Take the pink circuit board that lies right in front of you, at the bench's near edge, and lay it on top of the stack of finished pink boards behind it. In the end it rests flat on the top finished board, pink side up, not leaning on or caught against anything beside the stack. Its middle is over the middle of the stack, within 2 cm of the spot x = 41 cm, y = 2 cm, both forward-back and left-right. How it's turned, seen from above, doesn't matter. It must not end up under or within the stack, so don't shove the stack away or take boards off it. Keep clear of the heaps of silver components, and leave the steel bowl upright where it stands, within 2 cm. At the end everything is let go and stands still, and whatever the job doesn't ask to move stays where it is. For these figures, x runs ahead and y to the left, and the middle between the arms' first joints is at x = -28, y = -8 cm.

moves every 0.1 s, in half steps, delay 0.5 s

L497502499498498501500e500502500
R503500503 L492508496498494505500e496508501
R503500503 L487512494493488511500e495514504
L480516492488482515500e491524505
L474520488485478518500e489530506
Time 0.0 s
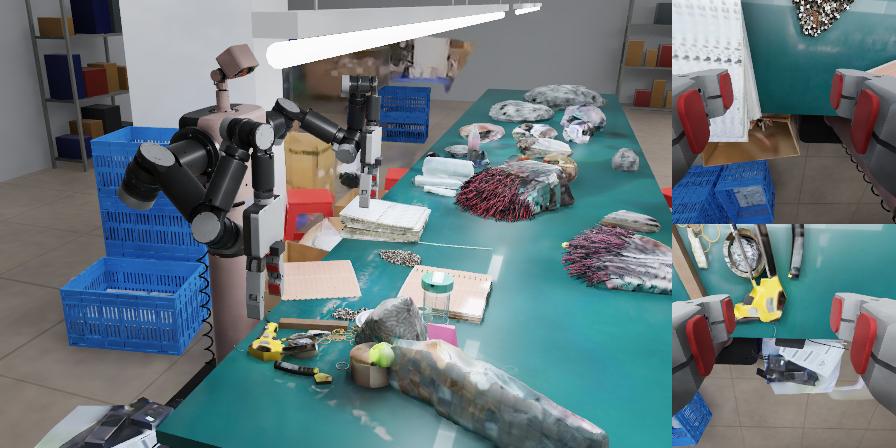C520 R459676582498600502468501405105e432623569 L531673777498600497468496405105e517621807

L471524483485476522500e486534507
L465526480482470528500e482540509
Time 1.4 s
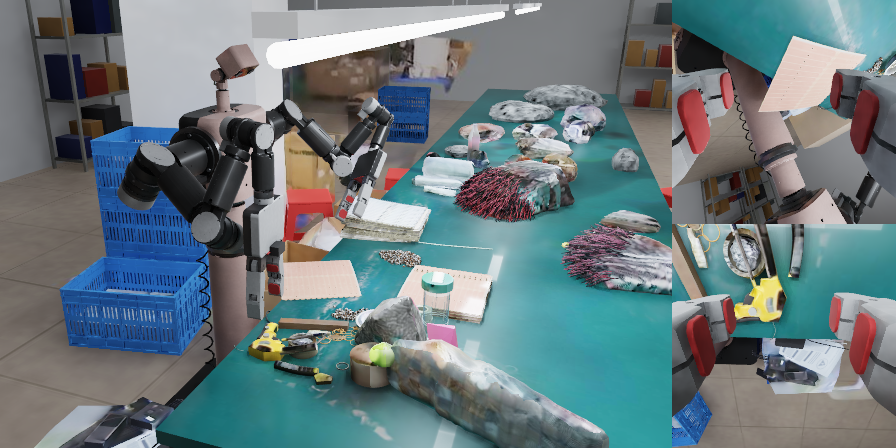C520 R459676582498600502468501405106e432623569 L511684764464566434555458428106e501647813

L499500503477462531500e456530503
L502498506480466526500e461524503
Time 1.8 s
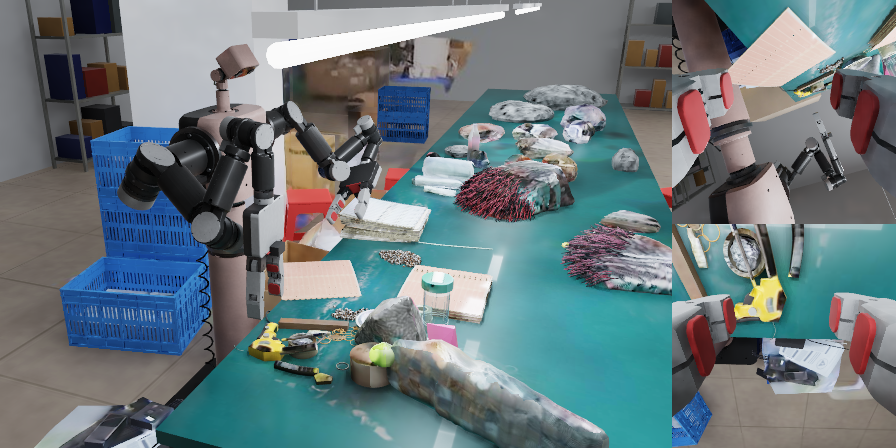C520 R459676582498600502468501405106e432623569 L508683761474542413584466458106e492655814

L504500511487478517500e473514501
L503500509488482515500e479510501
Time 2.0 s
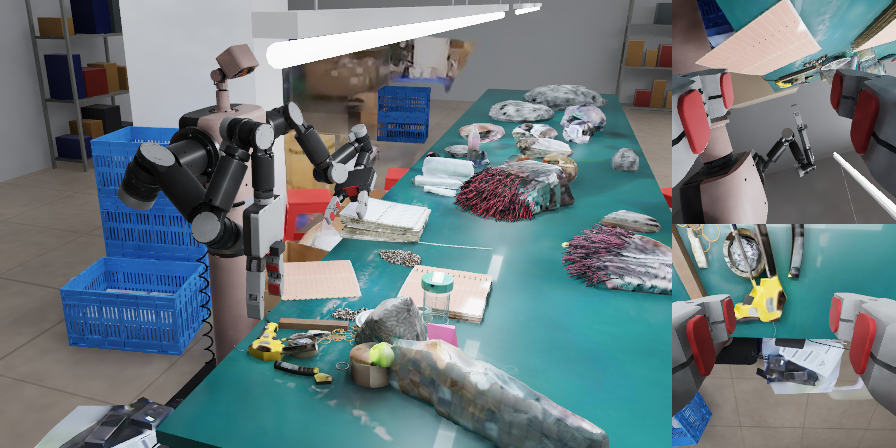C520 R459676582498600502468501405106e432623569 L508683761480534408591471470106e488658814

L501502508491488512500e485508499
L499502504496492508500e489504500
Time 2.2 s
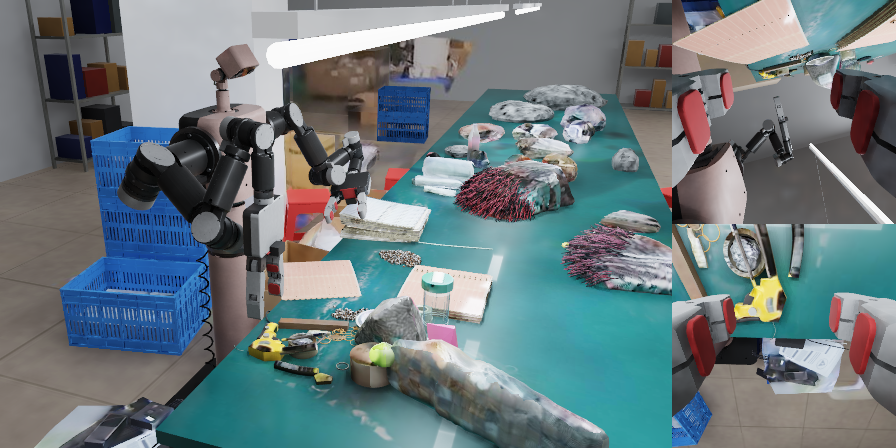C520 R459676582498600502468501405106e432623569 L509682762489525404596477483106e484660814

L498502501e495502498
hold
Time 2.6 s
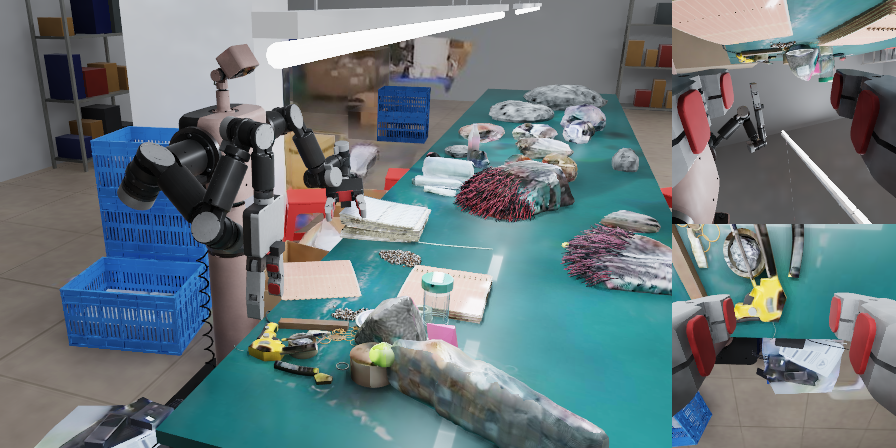C520 R459676582498600502468501405106e432623569 L510682764502514401599487501106e479663815

hold
hold
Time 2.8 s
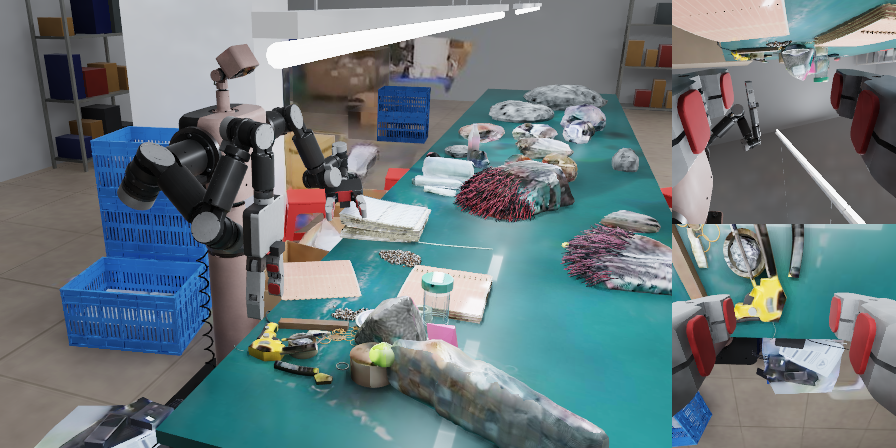C520 R459676582498600502468501405106e432623569 L510682765504514401599488503106e479663815

hold
Le499500503
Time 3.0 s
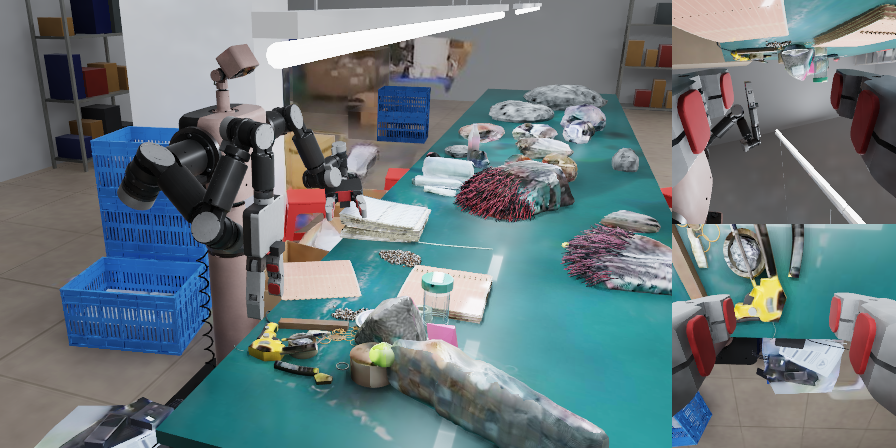C520 R459676582498600502468501405106e432623569 L510682765504514401599489503106e479663815

L498504501501502496500e494502502
L496510501502502493500e491504505
L496514501503502490500e485506505
L494516502504502486500e481508507
L490520501505502485500e476508509
L488524502505504483500e472510510
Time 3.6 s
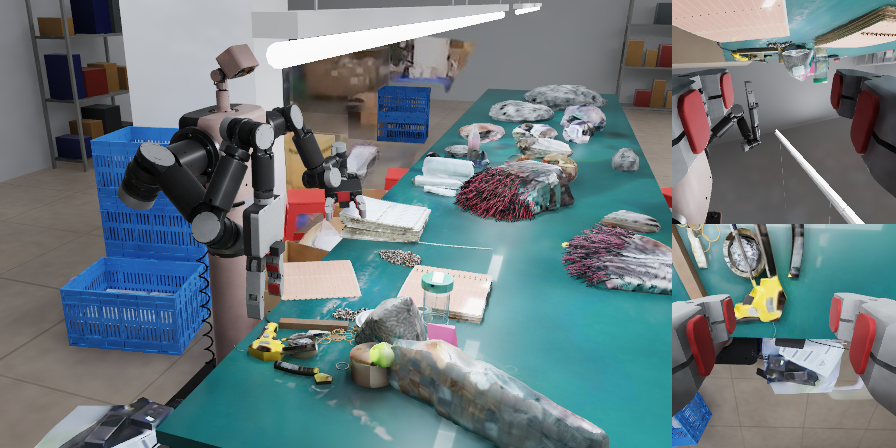C520 R459676582498600502468501405106e432623569 L510683765504514401599488502106e478664815

L485526501505506479500e469508513
L483526500505506477500e462510513
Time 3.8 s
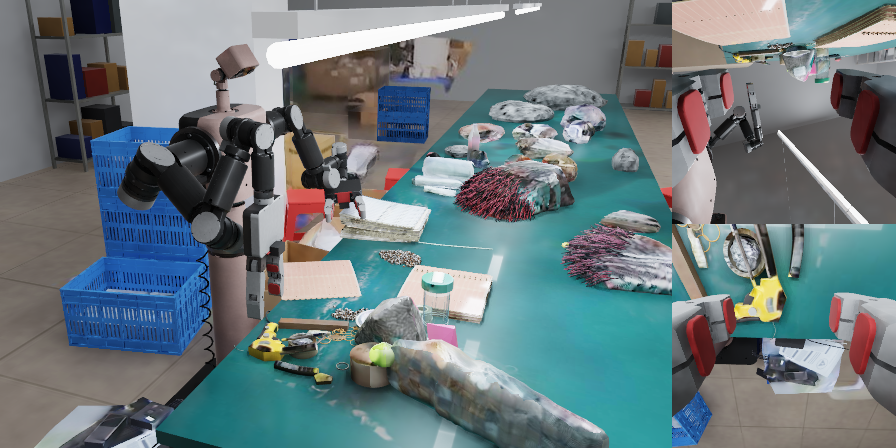C520 R459676582498600502468501405106e432623569 L510684765504515401599486502106e477664816

L478528499505506477500e459508515
L475530496504506475500e457508515
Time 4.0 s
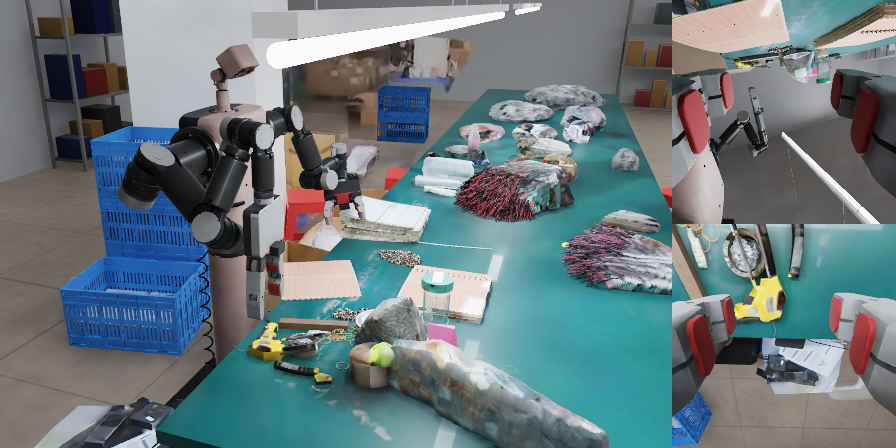C520 R459676582498600502468501405106e432623569 L509685766504517401598480501106e475665817

L472530493503508473500e453506517
L468530492503510473500e450504520
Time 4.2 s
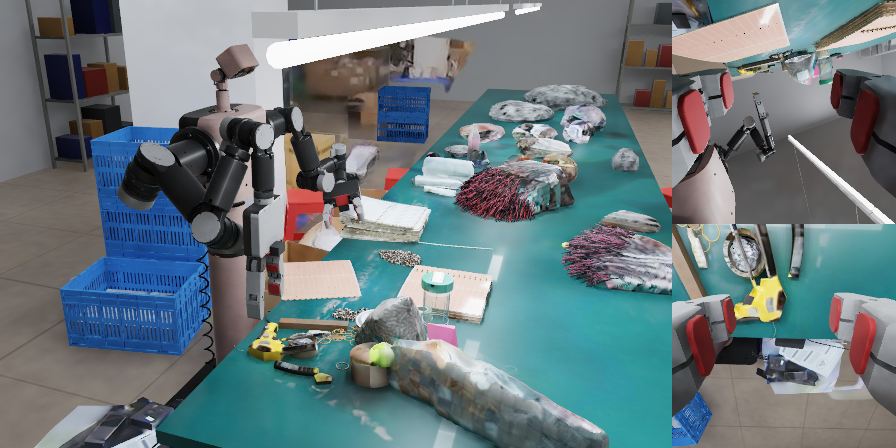C520 R459676582498600502468501405106e432623569 L508689766504519402595470498106e471666818

L465528491503510471500e448500521
L461526486501508472500e445500519
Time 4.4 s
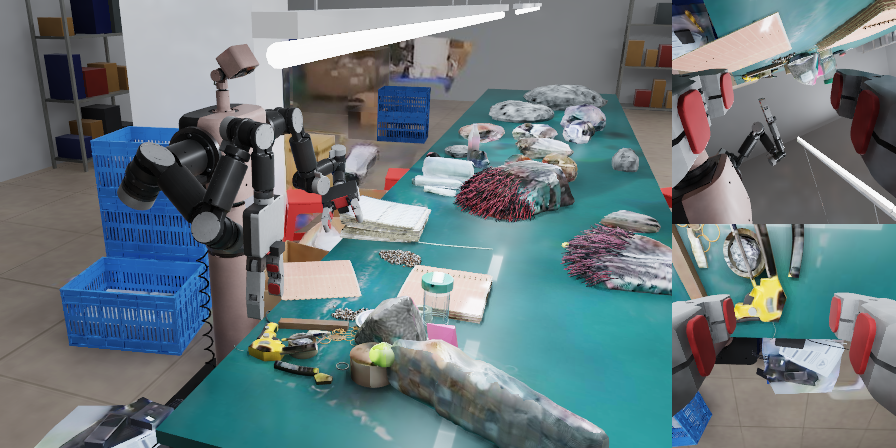C520 R459676582498600502468501405106e432623569 L506691766504520402593463496106e468666820

L458524483498508471500e443496520
L455522482498508471500e444492522
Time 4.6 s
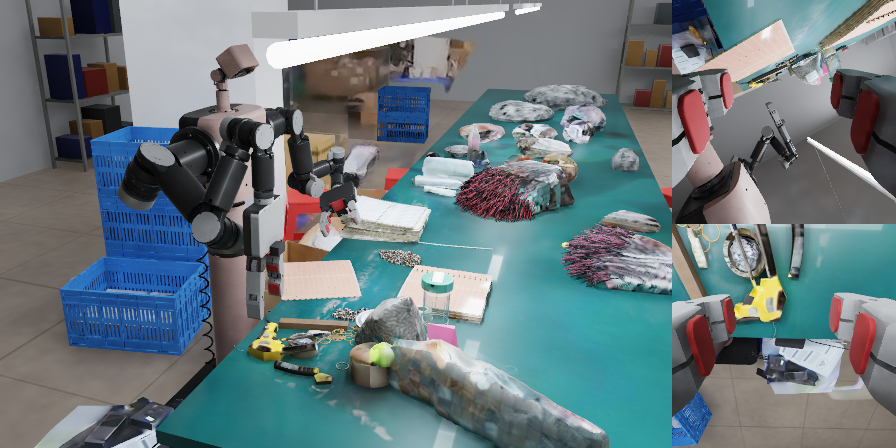C520 R459676582498600502468501405106e432623569 L503695765503521402587451492106e462667822

L453522481496506472500e443490520
L450518478494506472500e444486522
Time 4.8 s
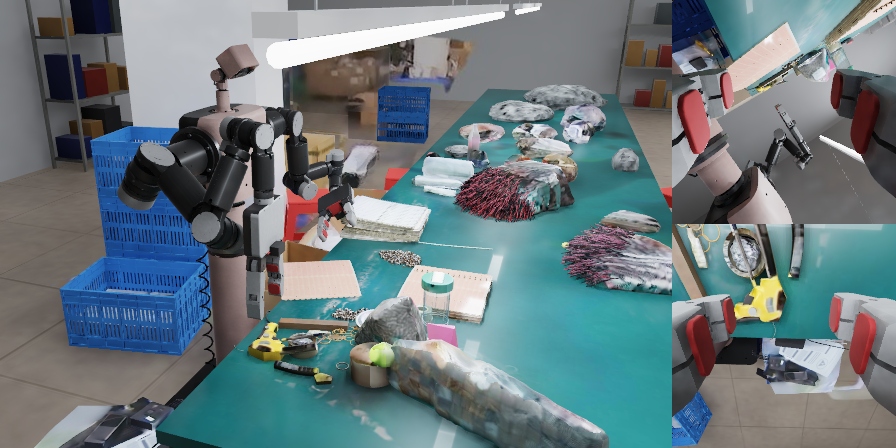C520 R459676582498600502468501405106e432623569 L501697764502521402582443489106e458667824

L449514476495504474500e444482522
L449512476495502474500e443480520
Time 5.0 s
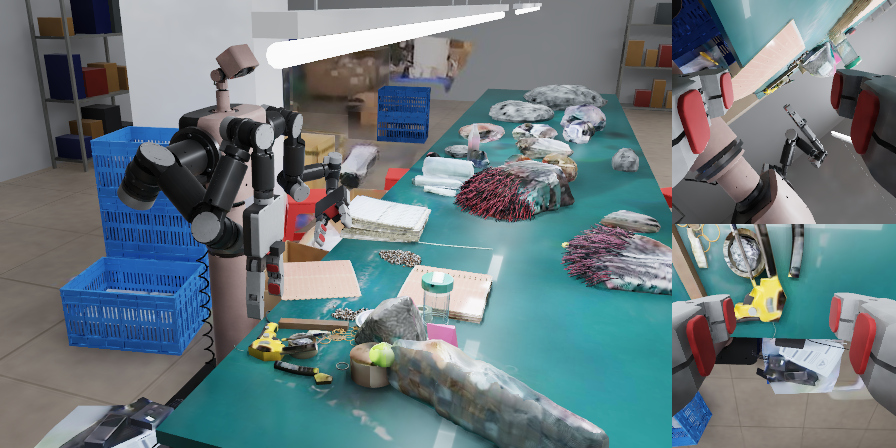C520 R459676582498600502468501405106e432623569 L497700762501521402574434487106e452667826

L446510475495500474500e445478519
L446508475494498477500e447474519
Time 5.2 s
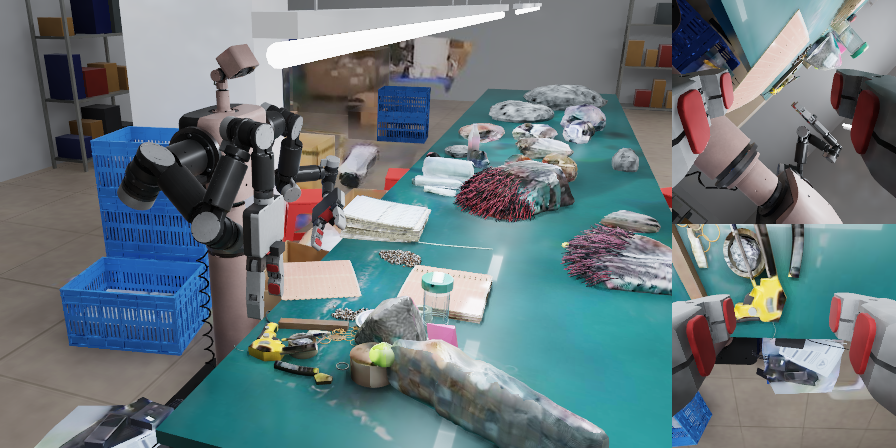C520 R459676582498600502468501405106e432623569 L491703760501519402562423486106e444666829

L449506476494496479500e452472519
L450506478497496480500e451470517
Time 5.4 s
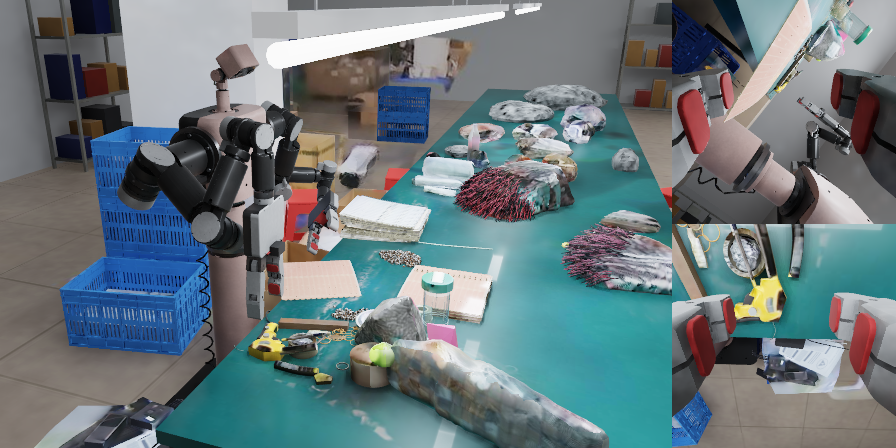C520 R459676582498600502468501405106e432623569 L486704757502517402553417486106e438664831

L452506479498494482500e453468517
L455504480498490484500e455464516
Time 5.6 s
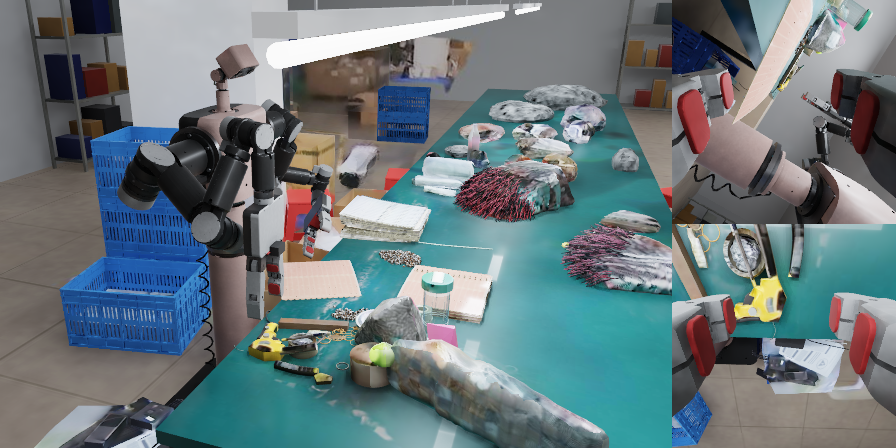C520 R459676582498600502468501405106e432623569 L481706754503515401544411488106e432662833

L455504482501490485500e454462514
L456506484502490487500e460464512
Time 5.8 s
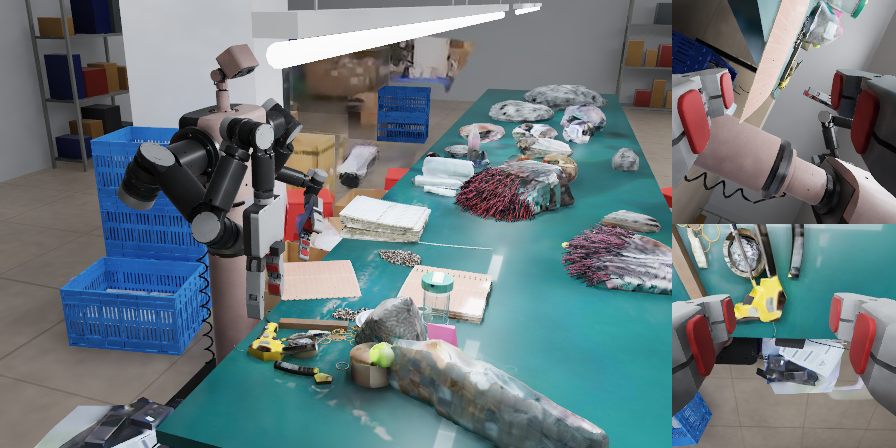C520 R459676582498600502468501405106e432623569 L476706752506512401535407491106e426659835

L459506485504488488500e464462511
L460506489505488490500e464460511
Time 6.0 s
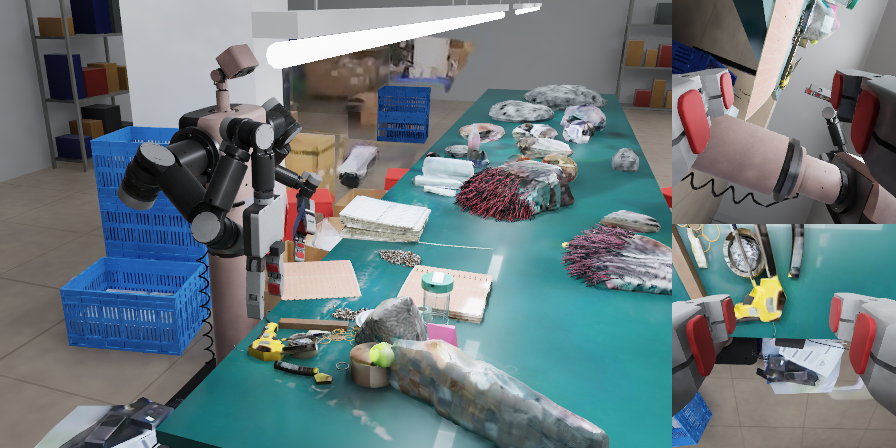C520 R459676582498600502468501405106e432623569 L472707750508511401529405492106e422656836

L461506491506490492500e469464509
L464508494508490493500e470464506
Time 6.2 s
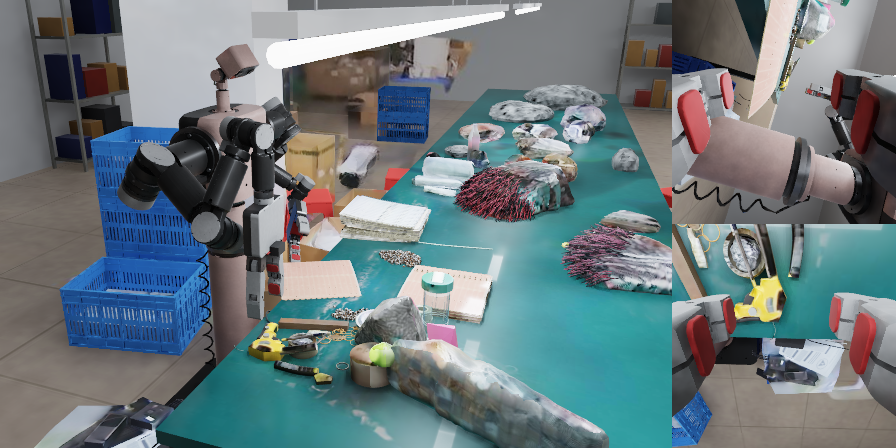C520 R459676582498600502468501405106e432623569 L467707748513510401523403493106e418653838

L464508496509490495500e472464506
L467510497509490497500e477466506
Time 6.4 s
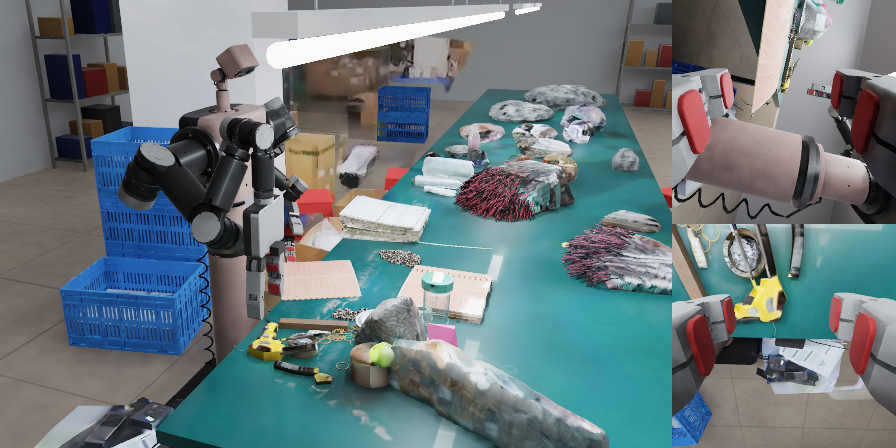C520 R459676582498600502468501405106e432623569 L463708746518510402517402493106e414649839

L469510496509492497500e480470505
L471508497508494499500e484474503
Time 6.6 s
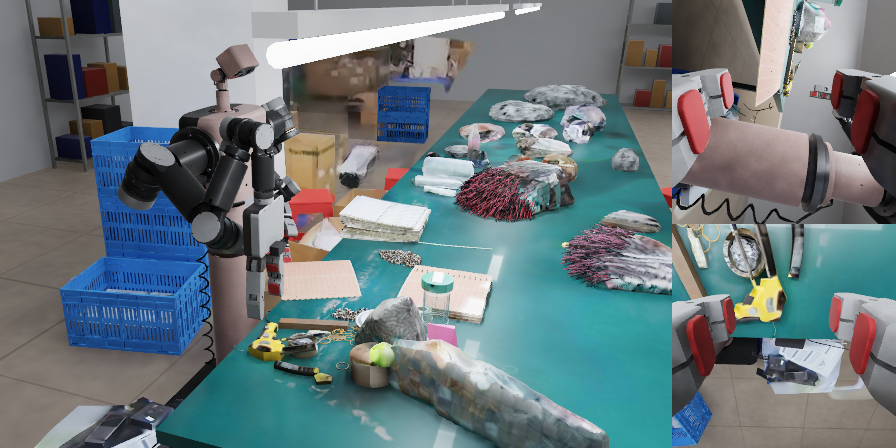C520 R459676582498600502468501405106e432623569 L458709744524512404512401491106e409644841

L476506498506494500500e486476503
L478506499506496500500e491480503
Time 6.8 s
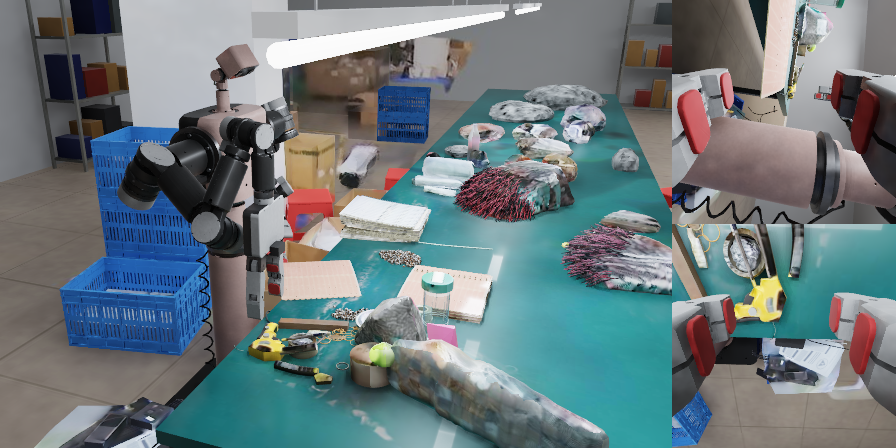C520 R459676582498600502468501405106e432623569 L455710744528515405510401487106e406640841

L483506500506498500500e492484503
L487504500e494488500
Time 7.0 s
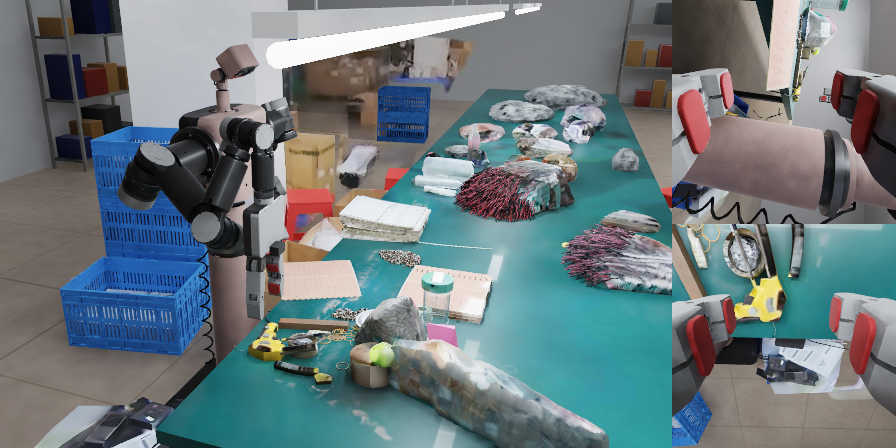C520 R459676582498600502468501405106e432623569 L452711744530517406509402485106e404637842

L494502500502498499500e496494501
Le498496501
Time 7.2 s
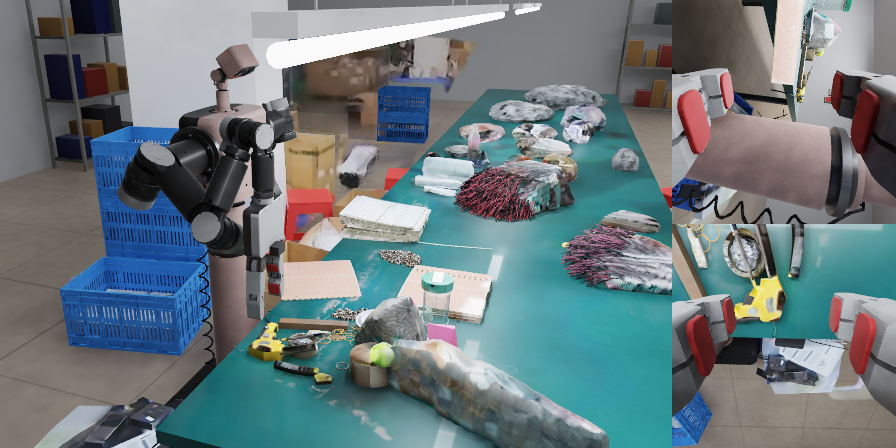C520 R459676582498600502468501405106e432623569 L449712743533520407509402482106e403635842

hold
hold
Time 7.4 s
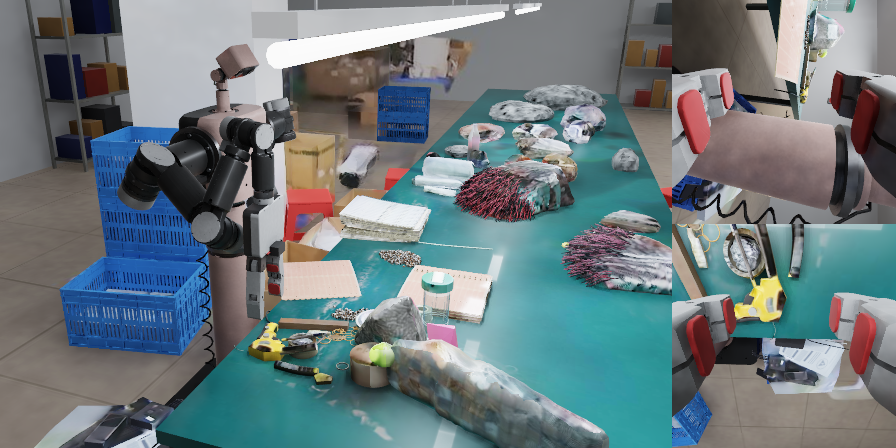C520 R459676582498600502468501405106e432623569 L447713743534522409509403479106e402633842

hold
hold
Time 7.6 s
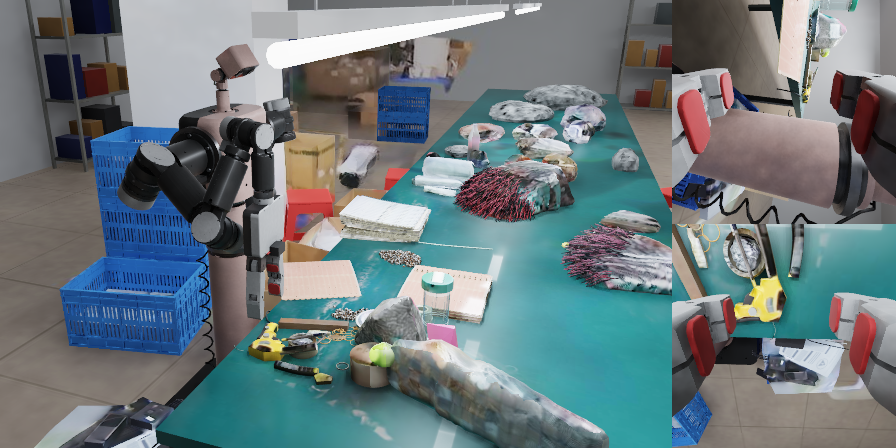C520 R459676582498600502468501405106e432623569 L446713743535523409508403479106e401632842

L496506501500490500460
L494510500499480498460
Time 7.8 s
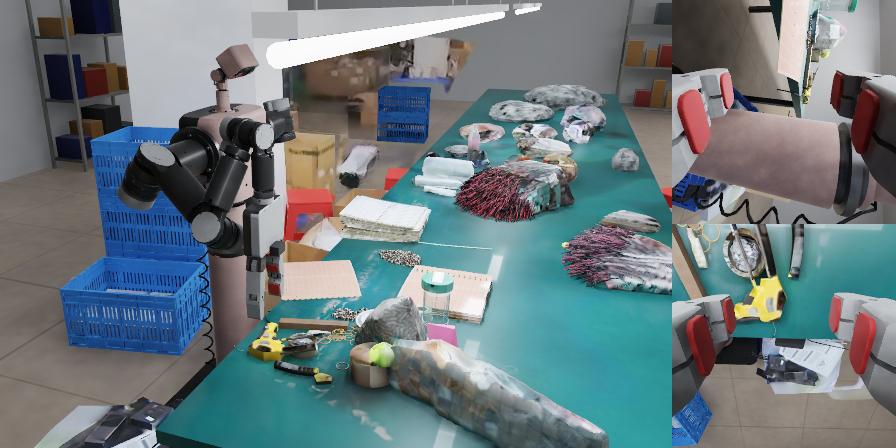C520 R459676582498600502468501405106e432623569 L446713743535523409508403479106e401632842

L499514496497472499478
L504516494498466501483
L514510486499466498509
L517508481499470498500
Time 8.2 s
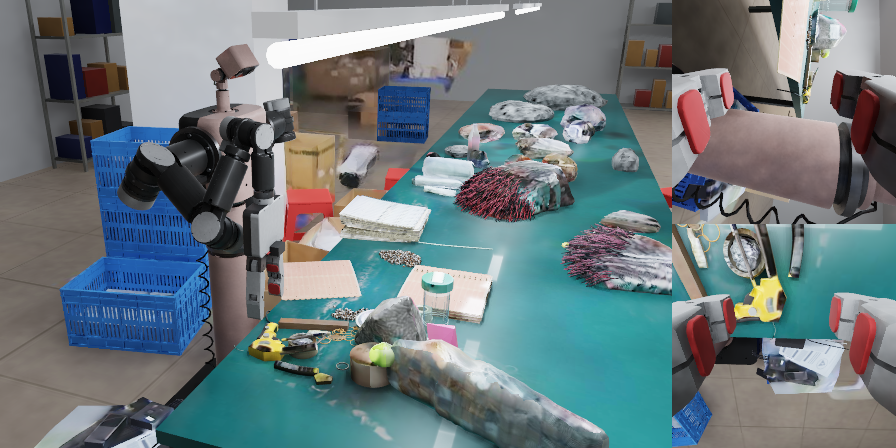C520 R459676582498600502468501405106e432623569 L446714744538523410509403479072e399632840

L512506487498480501500
L511502488498492501500
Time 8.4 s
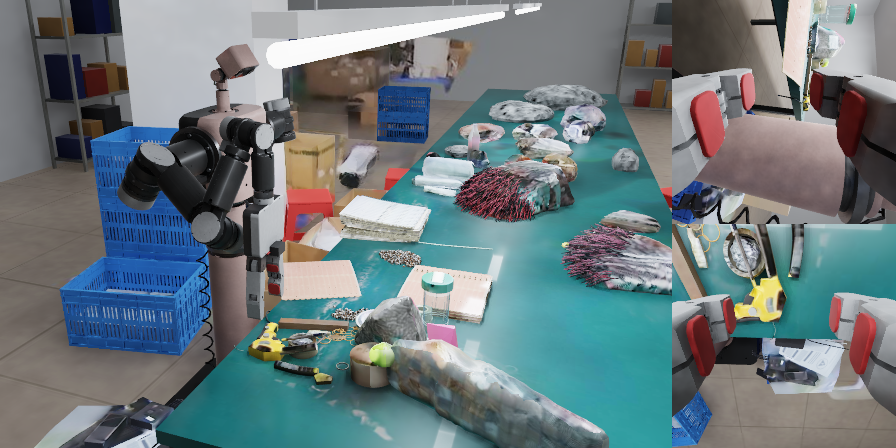C520 R459676582498600502468501405106e432623569 L445715743547522414510402480036e396634834

L514502485
L514500485500498500500
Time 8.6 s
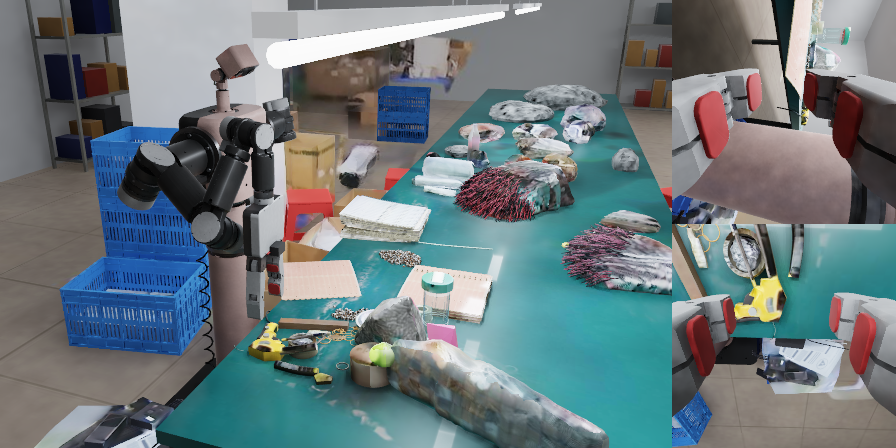C520 R459676582498600502468501405106e432623569 L446716742555522419511402482049e394635828

L512498487
L509500488
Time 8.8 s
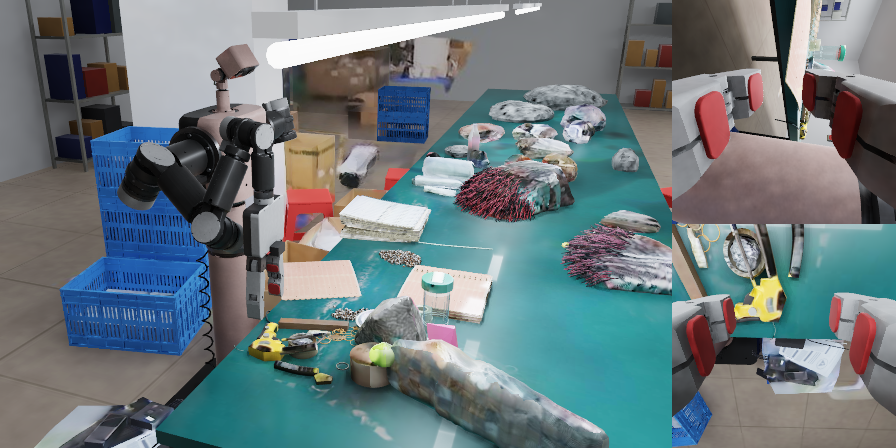C520 R459676582498600502468501405106e432623569 L448717740563521425513402484046e392637821

L509500490500498500500
L508500493
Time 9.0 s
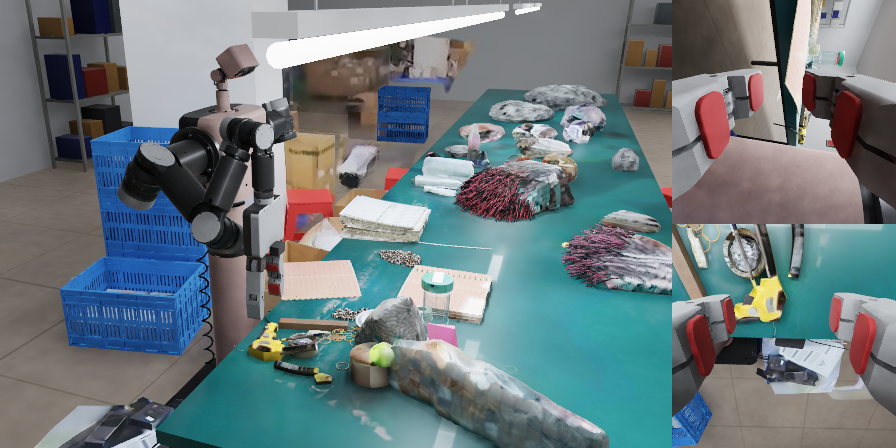C520 R459676582498600502468501405106e432623569 L449717740564521426513402484046e392638819

L506500492
L506500492
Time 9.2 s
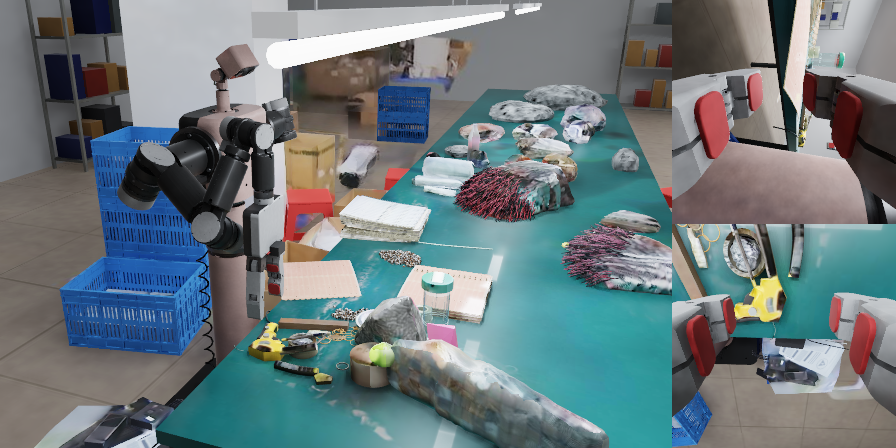C520 R459676582498600502468501405106e432623569 L451717738565521427513402484048e392638819

L506500494
L506500494
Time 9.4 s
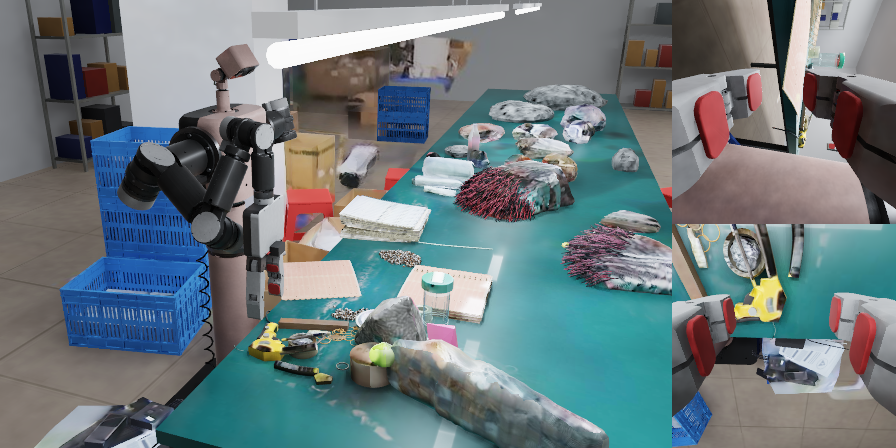C520 R459676582498600502468501405106e432623569 L452717737565521427513402484049e391638818

L504500494
L504500494
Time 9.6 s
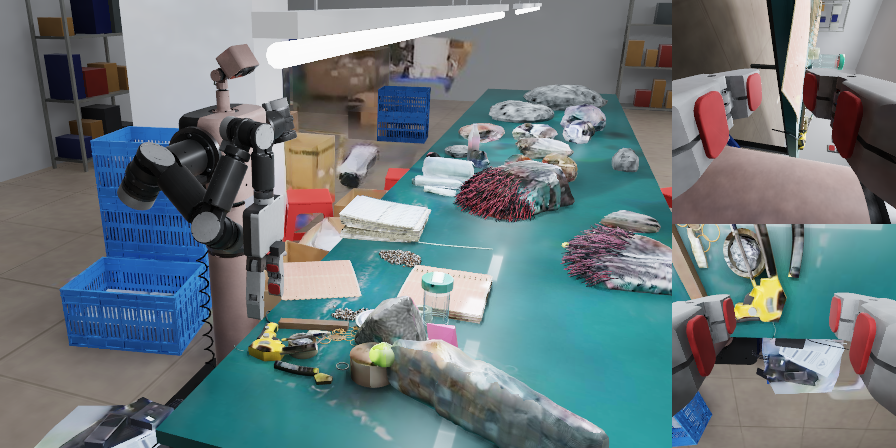C520 R459676582498600502468501405106e432623569 L452717736566521428513402484049e391638817

L505500496
L503500497
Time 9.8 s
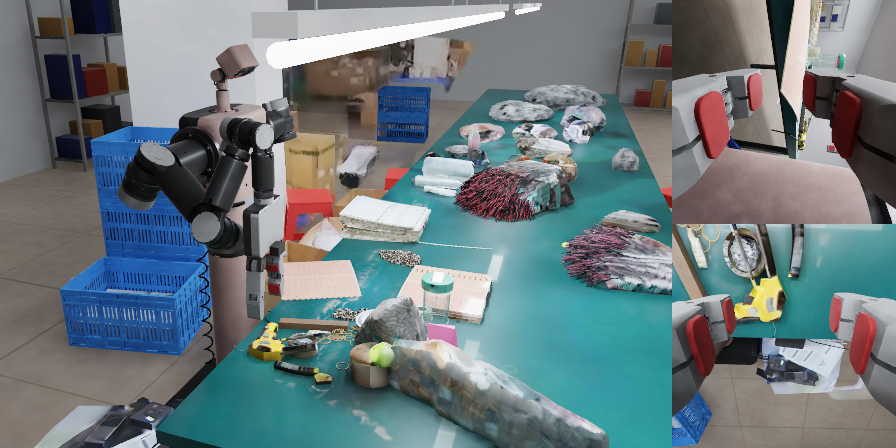C520 R459676582498600502468501405106e432623569 L453717735566521428513402484047e391638817

L502500495
L503500497
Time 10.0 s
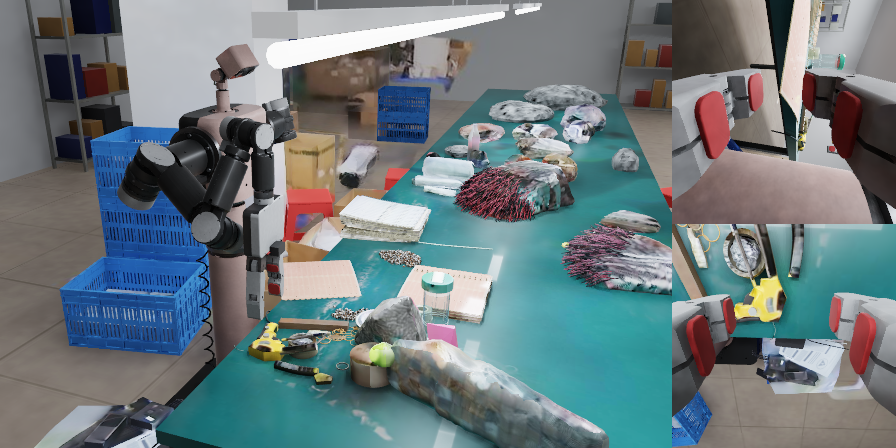C520 R459676582498600502468501405106e432623569 L454717735566521428513402484047e391638817

L503500497
L503500497
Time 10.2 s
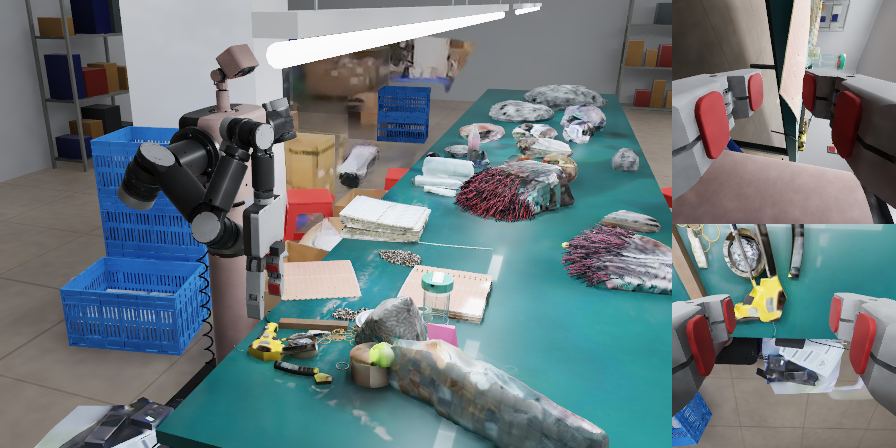C520 R459676582498600502468501405106e432623569 L454717734566521428513402484047e391638817

L503500497
L503500497
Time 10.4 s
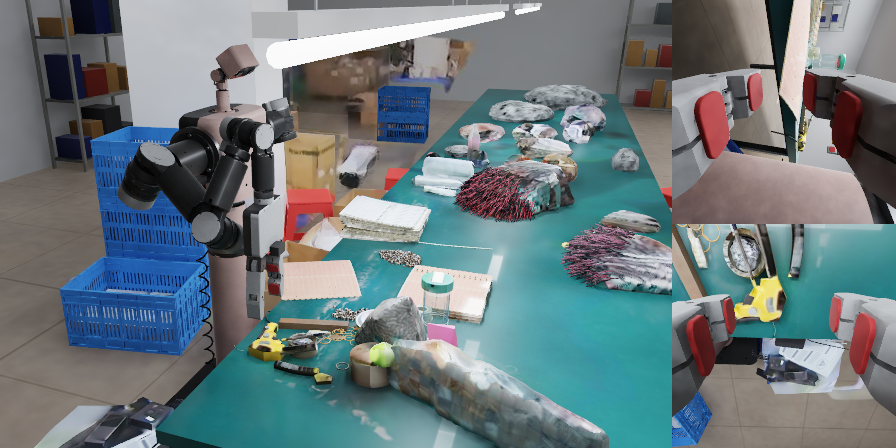C520 R459676582498600502468501405106e432623569 L455717733566521428513402484048e391638817

L503498497
L503500497
